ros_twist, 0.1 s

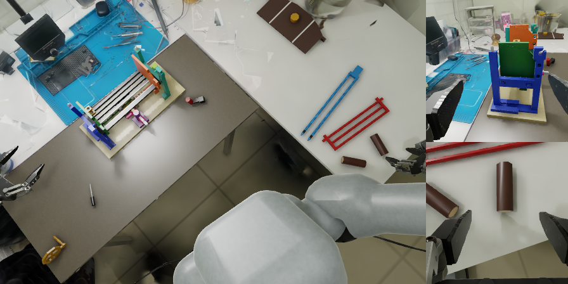R -14 -565 77, 49 -8 -87, -16 -99 0, 71. L 525 329 213, 40 -90 -17, -91 -41 1, 83. Camera 98 34 1074, 22 -14 -96, -55 -84 0

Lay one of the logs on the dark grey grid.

right_twist: {linear: {x: 0.047, y: -0.007, z: -0.093}, angular: {x: 0.00, y: 0.00, z: 0.00}}
right_gripper: {position: 0.056}
left_twist: {linear: {x: 0.000, y: 0.000, z: 0.000}, angular: {x: 0.00, y: 0.00, z: 0.00}}
left_gripper: {position: 0.084}
